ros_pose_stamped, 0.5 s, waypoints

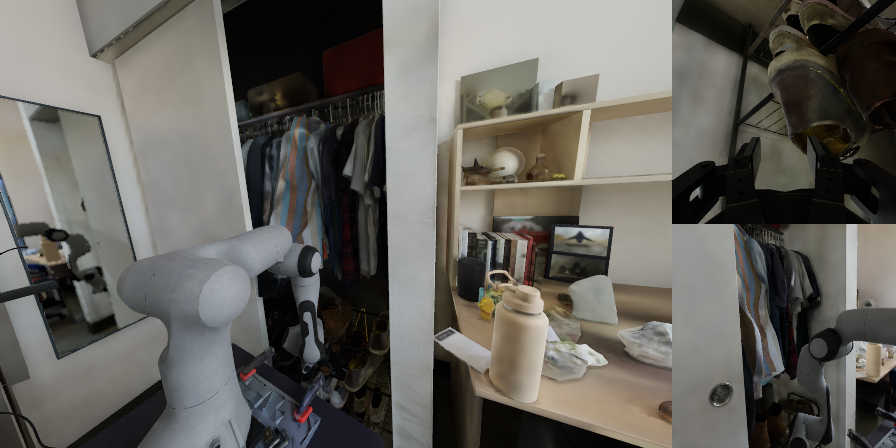R 538 24 -330, 51 -52 -68, 71 70 -1, 39. Camera -133 -413 494, 84 52 -17, 52 -85 -7
pose: {position: {x: 0.5378, y: 0.0236, z: -0.3305}, orientation: {x: 0.353, y: 0.847, z: -0.156, w: 0.367}}
gripper: {position: 0.0394}

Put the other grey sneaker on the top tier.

pose: {position: {x: 0.5835, y: -0.0014, z: -0.3703}, orientation: {x: 0.374, y: 0.839, z: -0.161, w: 0.362}}
gripper: {position: 0.0387}
